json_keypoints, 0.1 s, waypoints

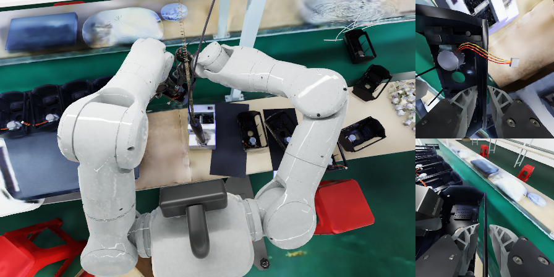R 572 21 269, 49 55 -68, 80 -60 9, 22. L 496 97 248, 19 10 -98, -80 60 -9, 17. Camera 36 -24 965, 32 -5 -95, -14 -99 0
{"right": {"points": [512.8, -44.9, 350.0, 555.0, 33.3, 266.8, 588.1, 8.5, 270.6]}, "left": {"points": [473.6, 85.1, 365.5, 481.5, 107.6, 246.5, 510.6, 85.7, 249.9]}}

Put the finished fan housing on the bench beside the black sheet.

{"right": {"points": [520.5, -35.8, 344.2, 563.2, 41.3, 260.4, 594.3, 17.7, 263.8]}, "left": {"points": [473.4, 85.9, 365.3, 488.0, 103.2, 247.0, 503.9, 91.3, 248.9]}}
